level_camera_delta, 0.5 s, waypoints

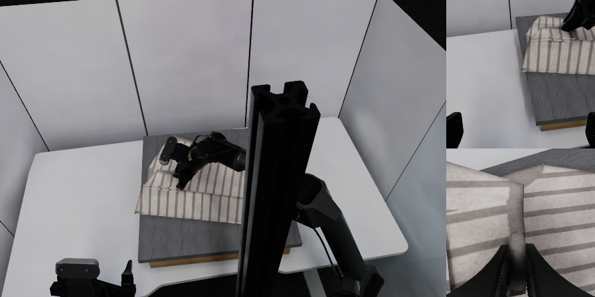R -133 866 664, -49 83 26, 27 -14 95, 12. L -256 763 331, 1 46 89, 100 2 -2, 99. Camera 1049, 0 75 66, 100 0 0

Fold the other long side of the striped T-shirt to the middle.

R503523531502505501488 L500500500
